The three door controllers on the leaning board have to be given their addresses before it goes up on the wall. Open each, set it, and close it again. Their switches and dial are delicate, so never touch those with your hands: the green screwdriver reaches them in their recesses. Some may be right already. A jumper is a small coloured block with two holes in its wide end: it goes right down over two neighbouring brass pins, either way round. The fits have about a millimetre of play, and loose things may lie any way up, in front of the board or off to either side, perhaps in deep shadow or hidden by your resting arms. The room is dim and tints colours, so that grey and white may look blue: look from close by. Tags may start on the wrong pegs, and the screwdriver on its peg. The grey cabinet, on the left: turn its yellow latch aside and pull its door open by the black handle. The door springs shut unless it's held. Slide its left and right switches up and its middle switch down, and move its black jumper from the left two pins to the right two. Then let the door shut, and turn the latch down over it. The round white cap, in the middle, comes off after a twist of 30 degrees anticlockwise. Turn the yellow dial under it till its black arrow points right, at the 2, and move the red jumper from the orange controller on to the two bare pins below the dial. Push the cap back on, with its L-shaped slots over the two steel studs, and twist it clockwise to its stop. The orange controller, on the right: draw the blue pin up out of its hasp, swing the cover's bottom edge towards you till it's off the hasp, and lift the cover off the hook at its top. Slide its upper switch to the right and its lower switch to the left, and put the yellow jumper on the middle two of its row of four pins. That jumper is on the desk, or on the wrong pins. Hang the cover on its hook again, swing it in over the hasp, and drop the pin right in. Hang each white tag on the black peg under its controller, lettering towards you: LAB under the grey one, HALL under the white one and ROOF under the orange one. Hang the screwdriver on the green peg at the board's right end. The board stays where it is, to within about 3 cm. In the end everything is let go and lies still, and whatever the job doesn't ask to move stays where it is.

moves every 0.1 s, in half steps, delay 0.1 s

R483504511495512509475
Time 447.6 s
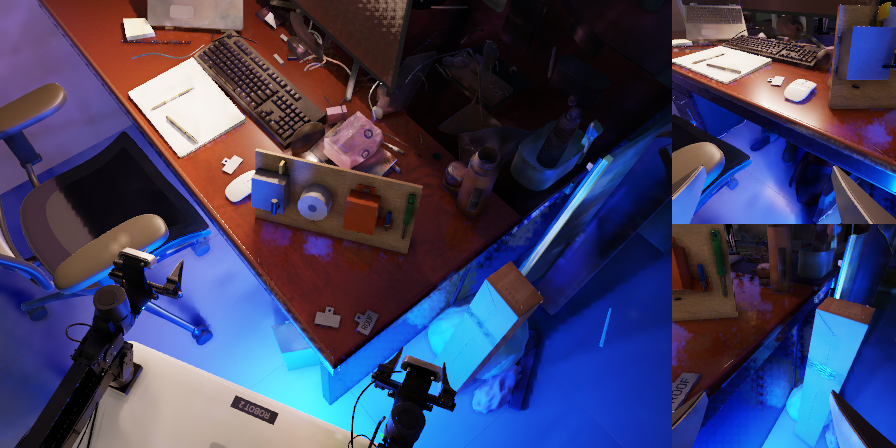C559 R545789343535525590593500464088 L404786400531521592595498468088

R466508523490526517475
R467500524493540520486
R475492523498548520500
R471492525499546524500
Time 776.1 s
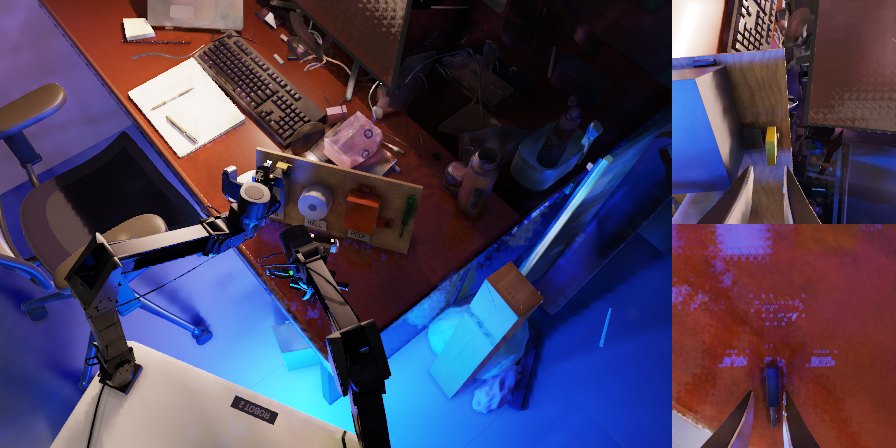C559 R488806390506597523597500474023 L468765443527533590517406529023

R503504486495500498500 L497506503
R503504486495500498500 L496504500
R504502488 L496504500
R502502488 L496504500
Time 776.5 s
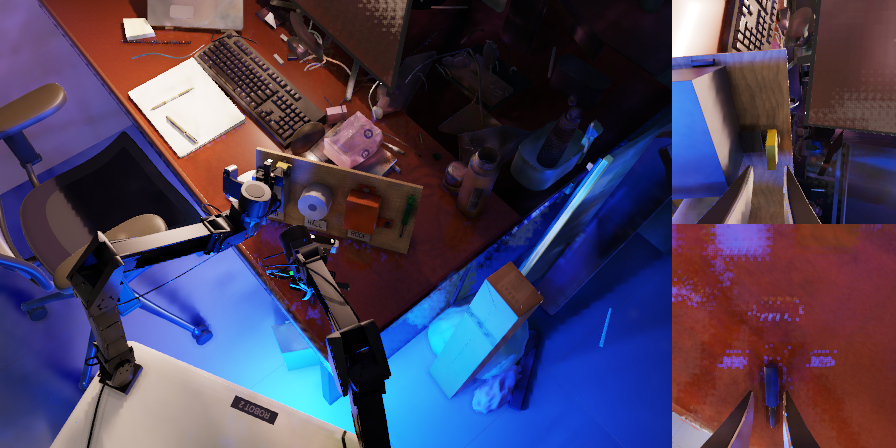C559 R489806390506597522597500474023 L468765443527533590517406530023

R502502488 L496504502
R502502488 L496504502
R502502488
R502502488
R504502488
R503500492
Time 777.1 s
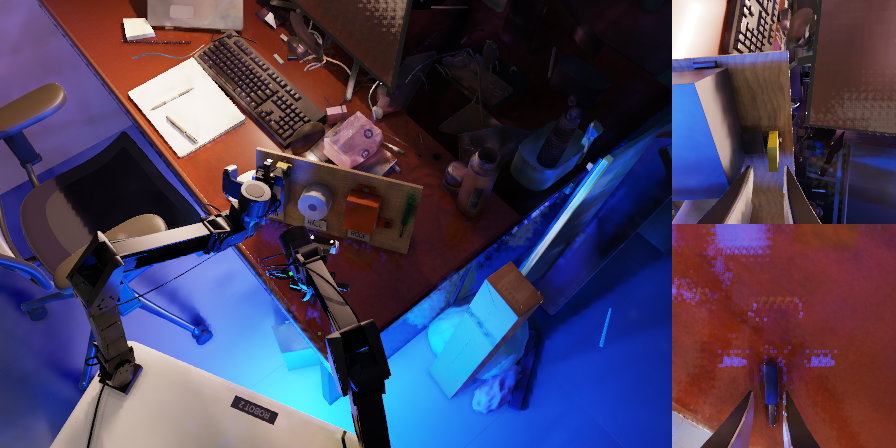C559 R489807389507598521597499474023 L468765443527534590517406530023

R502500495
hold
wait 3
L502498504498498501500
L505496507
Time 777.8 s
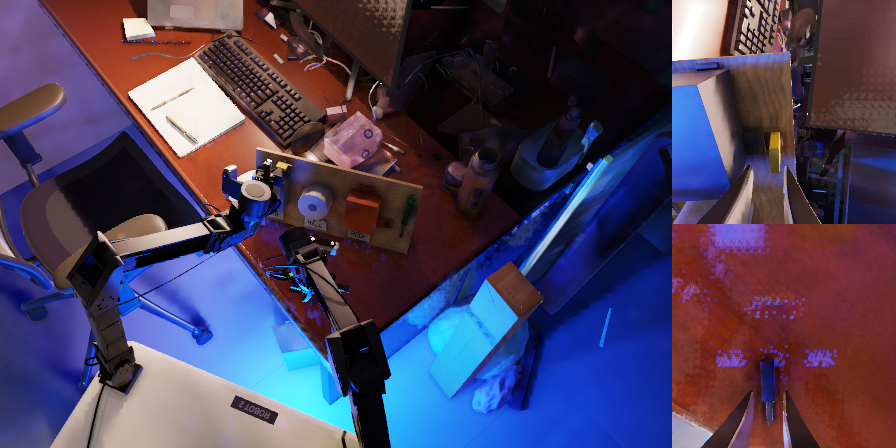C559 R489807388507598521597499474023 L468765444527534590517406530023

L505502511
L502508514
L502510514
L503506514
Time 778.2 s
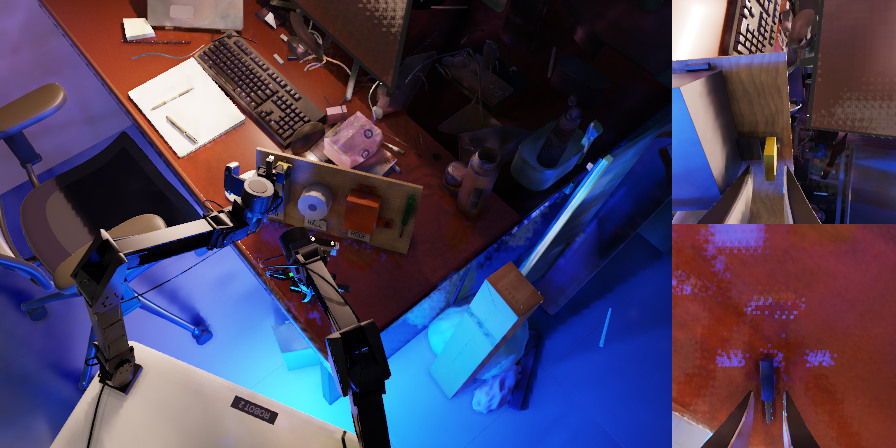C559 R489807388507598520597499474023 L468766446525535590518407531023

L505504513
L506502515
L504502509
L502500506
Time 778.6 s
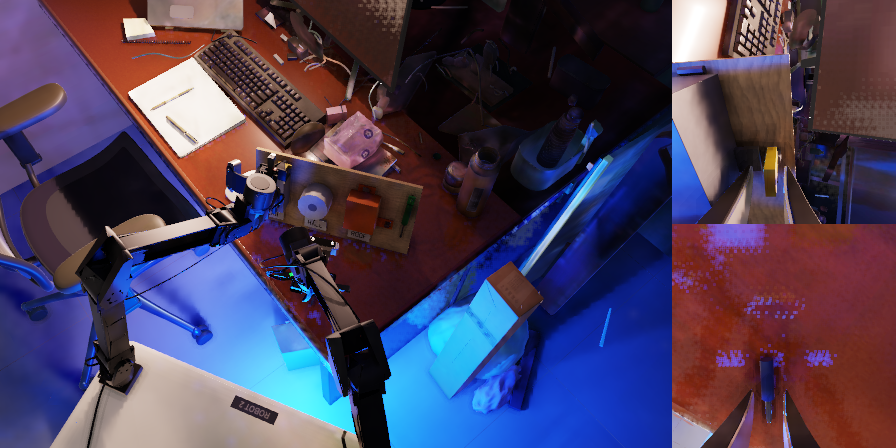C559 R489807388507598520597499474023 L469767448525536590518407532023

hold
hold
hold
hold
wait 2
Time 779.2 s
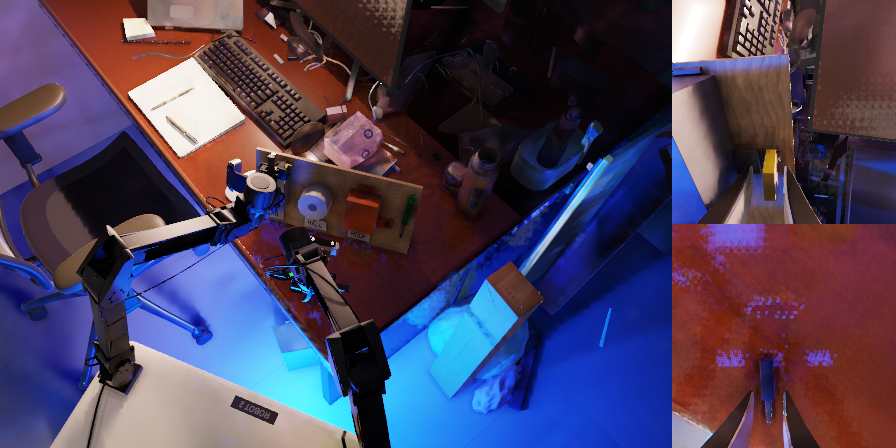C559 R489807388507598520597498474023 L469767449526535590517407531023

L502500499498500501478
L500500500498500501478
L499502498498500501490
L499500498500500500494
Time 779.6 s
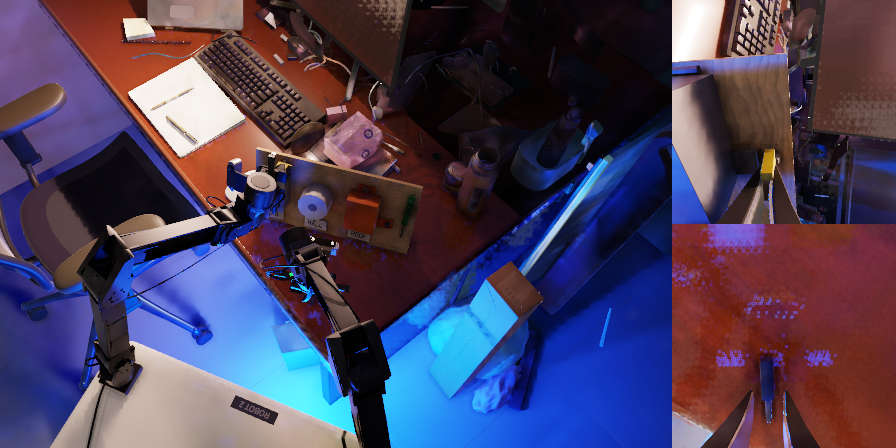C559 R489807388507598520597498474023 L469767449526535590518407532007

L499500498500500500494
L499500498500500500494
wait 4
L499500498510514539494
L500500500521528578494
L500500500527536603494
L500500500530540611494
